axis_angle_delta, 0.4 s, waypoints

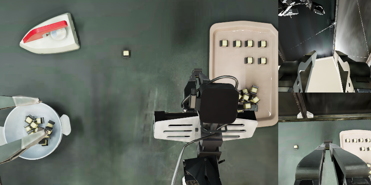R 212 -93 219, 83 0 -56, -1 -100 -2, 12. L 148 133 378, 19 -92 35, 98 21 2, 42. Camera 145 7 861, 7 0 -100, -1 -100 0

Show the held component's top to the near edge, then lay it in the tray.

right position: -0.1 0.1 -0.9; rotation: -0.36 -0.92 0.17 2.7; gripper: 0.0
left position: 0.0 -0.3 -1.0; rotation: 0.74 0.67 0.01 1.5; gripper: 4.2
